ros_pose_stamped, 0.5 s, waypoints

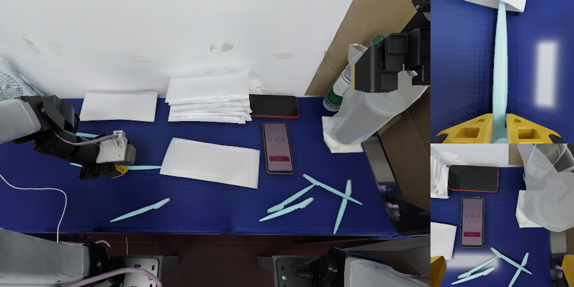R 283 -271 300, 47 1 -88, 2 -100 0, 94. L 247 247 23, 2 -46 -89, -100 -6 1, 9. Camera 52 -1 541, 45 1 -89, 0 -100 -1
right_pose: {position: {x: 0.2829, y: -0.2715, z: 0.2996}, orientation: {x: -0.970, y: -0.007, z: -0.241, w: 0.003}}
right_gripper: {position: 0.0940}
left_pose: {position: {x: 0.2470, y: 0.2468, z: 0.0233}, orientation: {x: 0.708, y: -0.664, z: 0.172, w: 0.167}}
left_gripper: {position: 0.0091}

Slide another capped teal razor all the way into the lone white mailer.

right_pose: {position: {x: 0.2829, y: -0.2715, z: 0.2996}, orientation: {x: -0.970, y: -0.007, z: -0.242, w: 0.003}}
left_pose: {position: {x: 0.2527, y: 0.2213, z: 0.0204}, orientation: {x: 0.684, y: -0.685, z: 0.178, w: 0.179}}
left_gripper: {position: 0.0000}
